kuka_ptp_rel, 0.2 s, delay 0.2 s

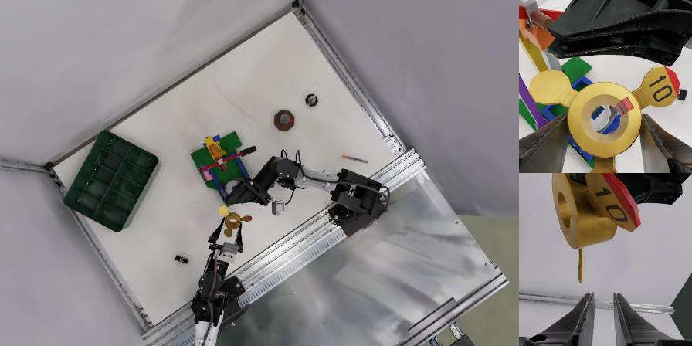R joints 35 101 46 74 -69 -92, 255 54 280, -26 96 11, -32 -19 93, 16. L joints -42 36 30 -2 11 7, 197 91 261, 60 -79 -10, -80 -59 -9, 48. Camera 205 -15 1425, 6 -4 -100, -56 -83 0

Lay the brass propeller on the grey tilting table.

R: PTP_REL {A1 -0.70, A2 0.02, A3 -0.77, A4 1.71, A5 -0.46, A6 1.15}
R: GRIP(15.5)
L: PTP_REL {A1 0.12, A2 0.02, A3 -0.18, A4 0.17, A5 0.09, A6 0.01}
L: GRIP(4.9)
